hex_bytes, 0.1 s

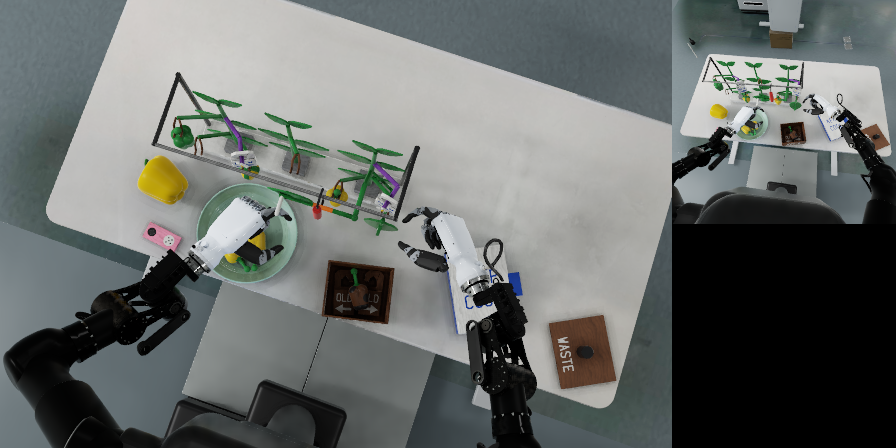R 124 1422 173, -95 23 22, 23 0 97, 35, tips -27 115 186, -32 173 207, -38 125 157, -59 130 148, -79 136 140. L -100 1451 175, 84 54 -9, 30 -32 90, 49, tips 9 107 197, 10 189 202, 23 127 151, 45 133 146, 66 138 140. Camera 1560, 0 99 13, 100 0 0

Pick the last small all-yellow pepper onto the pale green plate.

8008008008008008008F68008008008008008008008008008008008008008008007DF8BE86C7686D671F669800800800800800800800800800800800800800800800
